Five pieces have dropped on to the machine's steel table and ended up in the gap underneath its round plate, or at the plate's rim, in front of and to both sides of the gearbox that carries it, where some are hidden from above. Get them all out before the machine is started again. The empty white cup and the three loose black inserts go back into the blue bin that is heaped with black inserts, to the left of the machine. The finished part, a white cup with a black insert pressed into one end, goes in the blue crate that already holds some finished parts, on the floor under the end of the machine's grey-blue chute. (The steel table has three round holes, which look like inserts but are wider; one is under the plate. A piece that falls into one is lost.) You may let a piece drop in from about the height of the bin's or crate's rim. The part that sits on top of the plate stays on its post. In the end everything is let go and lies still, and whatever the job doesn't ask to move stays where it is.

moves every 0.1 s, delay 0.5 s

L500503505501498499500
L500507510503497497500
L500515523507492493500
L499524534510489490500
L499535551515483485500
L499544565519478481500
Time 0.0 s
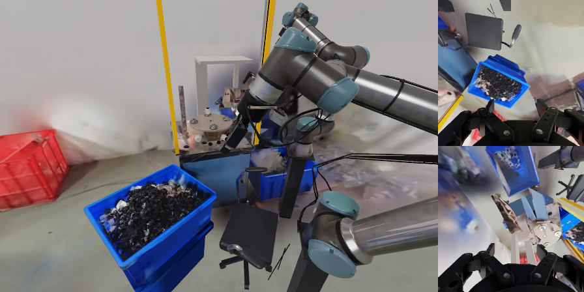C530 R591537644452587511481501402087 L507574378452587511480501402087

L499551577522474478500
L499557585524471476500
L499560589526470474500
L499561591526469474500
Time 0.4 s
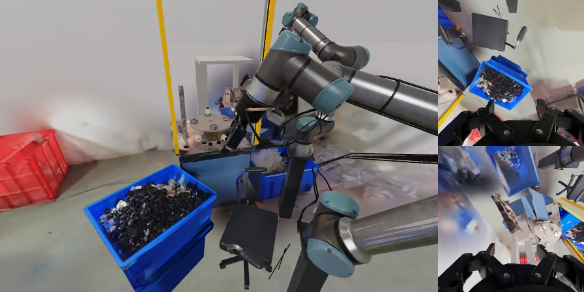C530 R591537644452587511481501402087 L506579385458590514490511401087

L500562592527468473500
L500562593527468473500
L500562593527468473500
L500561593527468473500
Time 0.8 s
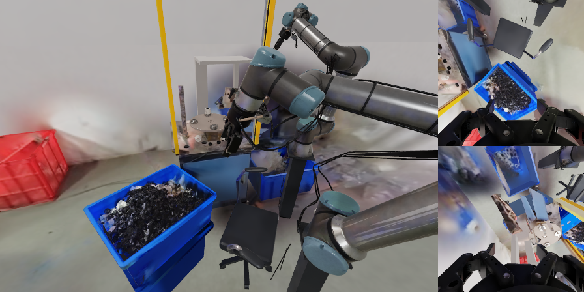C530 R591537644452587511481501402087 L506590402469592523512527405087

L499561593527469473500
L499561593527469473500
L499561593528469473500
L500561593528469473500
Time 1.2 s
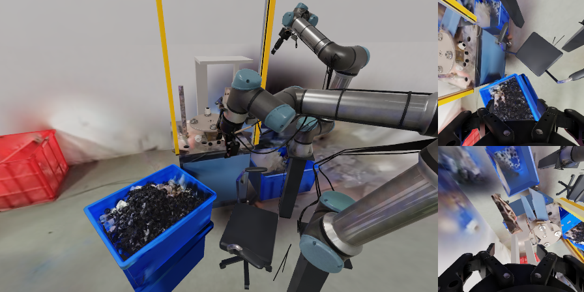C530 R591537644452587511481501402087 L505605424481591537543542420087

L500561592528469473500
L500561592528469472500
L500561591527469472500
L500561591527469472500
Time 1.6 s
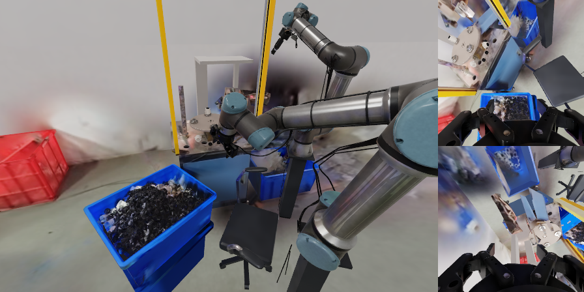C530 R591537644452587511481501402087 L504620447488584554571545446087

L500560589527469473500
L500559588527470474500
L499552579524473477500
L500547571522476479500
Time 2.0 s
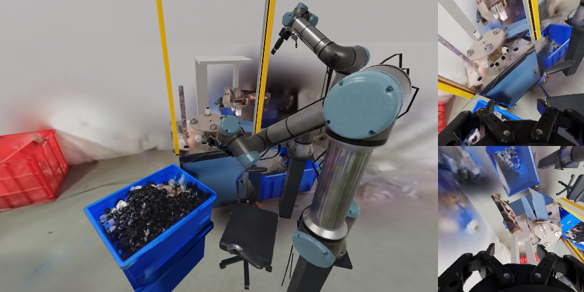C530 R591537644452587511481501402087 L502634469488571569590537477087

L500537555517481484500
L500528542513486487500
L500518527509491492500
L500511517506494495500
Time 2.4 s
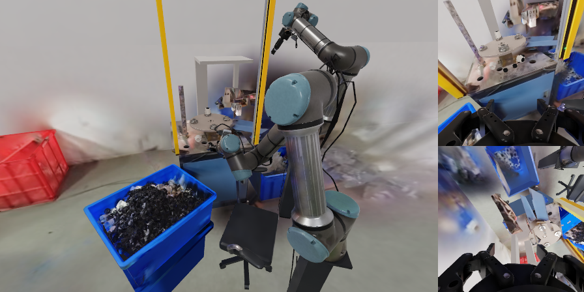C530 R591537644452587511481501402087 L501648491483558580598518508087

L500506509503497497500
L500503505
L500501503
hold
